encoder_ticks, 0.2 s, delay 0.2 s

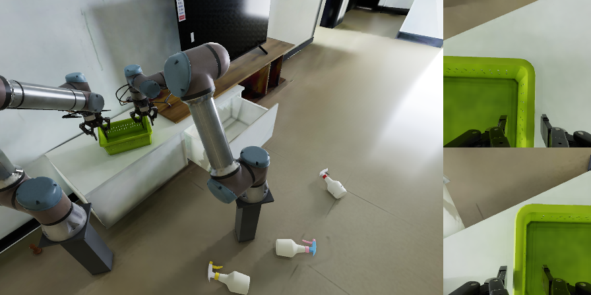R joints 121 -64 94 -120 -90 19, 467 52 512, 0 0 -100, -21 98 0, 44. L joints 61 -86 123 -120 -95 -40, 418 280 511, -12 -3 -99, -21 98 0, 44. Camera -603 -117 1314, 70 -16 -69, -22 -98 0
3423,1320,3118,686,1028,2269,44,2741,1065,3443,678,966,1589,44

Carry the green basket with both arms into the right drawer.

3424,1322,3119,686,1029,2270,44,2741,1066,3444,676,966,1589,44
